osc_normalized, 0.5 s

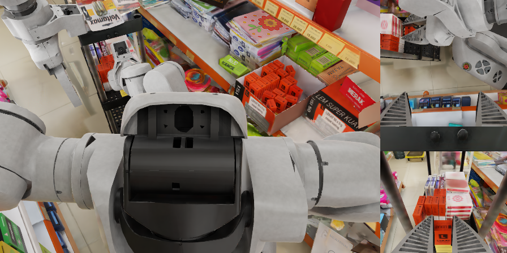R 549 244 188, 75 37 -54, 44 -90 0, 32. L 358 317 307, 16 1 -99, -86 -50 -14, 119. Camera -203 -15 840, 63 3 -78, 3 -100 -2

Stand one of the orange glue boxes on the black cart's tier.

[0.235, 0.102, -0.136, 0.002, -0.007, -0.004, 0.51, 0.000, 0.000, 0.000, 0.000, 0.000, 0.000, -0.98]
